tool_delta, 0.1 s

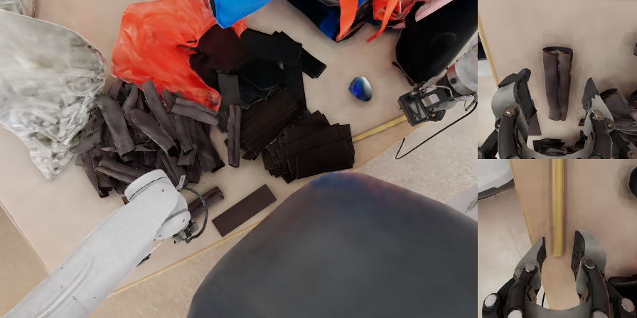R 409 966 349, -39 90 -17, -40 0 92, 31. L -137 957 97, -1 100 0, -57 0 82, 58. Camera 989, 0 97 24, 100 0 0

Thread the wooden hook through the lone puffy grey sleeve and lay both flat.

R499500503500500500498 L500500506500500500501
